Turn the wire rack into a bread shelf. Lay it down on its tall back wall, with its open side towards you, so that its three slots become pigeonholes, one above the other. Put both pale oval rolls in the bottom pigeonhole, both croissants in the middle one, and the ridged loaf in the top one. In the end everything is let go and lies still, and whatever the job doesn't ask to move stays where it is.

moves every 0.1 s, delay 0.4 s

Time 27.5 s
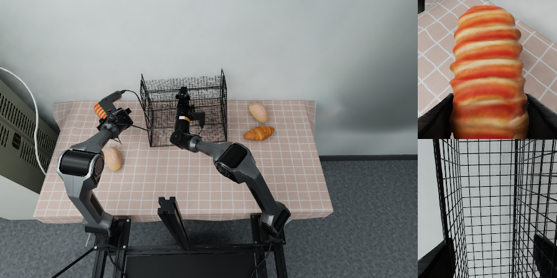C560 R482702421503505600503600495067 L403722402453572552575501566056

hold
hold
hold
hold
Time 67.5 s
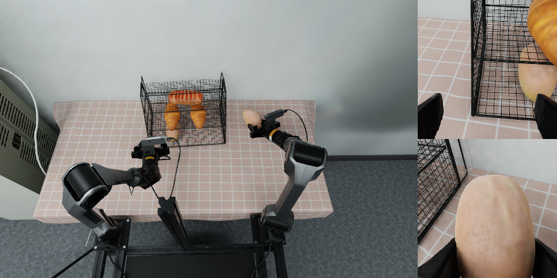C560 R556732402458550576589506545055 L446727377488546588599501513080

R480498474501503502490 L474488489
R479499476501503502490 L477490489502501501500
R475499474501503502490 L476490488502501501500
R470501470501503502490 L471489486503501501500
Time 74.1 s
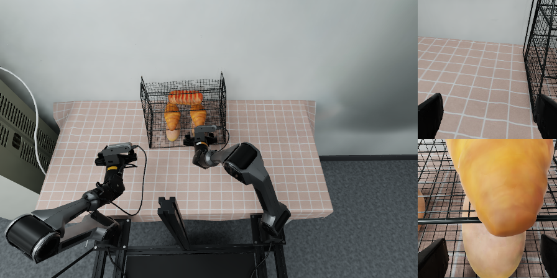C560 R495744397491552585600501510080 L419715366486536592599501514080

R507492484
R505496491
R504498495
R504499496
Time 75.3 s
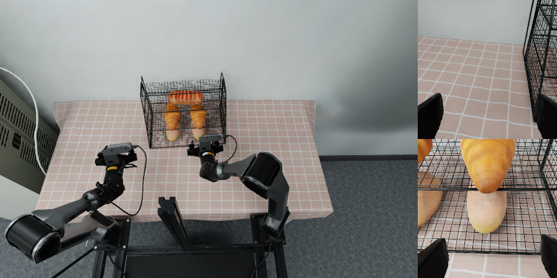C560 R499733381487552585599500515080 L419715366486536592599501514080

hold
hold
hold
hold
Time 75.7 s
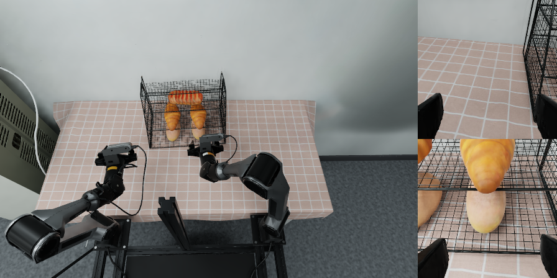C560 R500733381487552585599500515080 L419715366486536592599501514080

hold
hold
hold
hold
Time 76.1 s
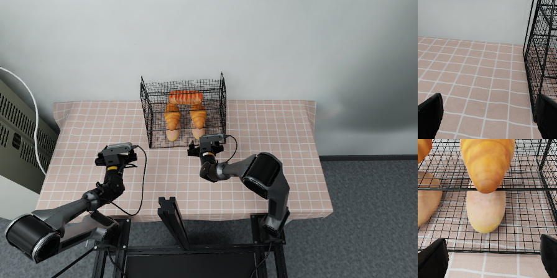C560 R500733381487552585599500515080 L419715366486536592599501514080

hold
hold
hold
hold
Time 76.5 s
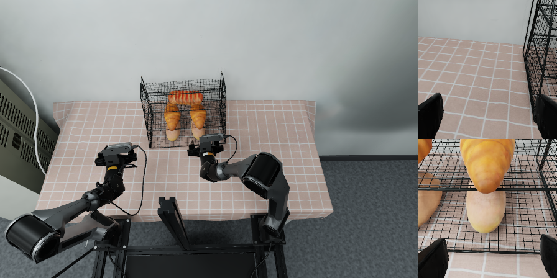C560 R500733381487552585599500515080 L419715366486536592599501514080

done
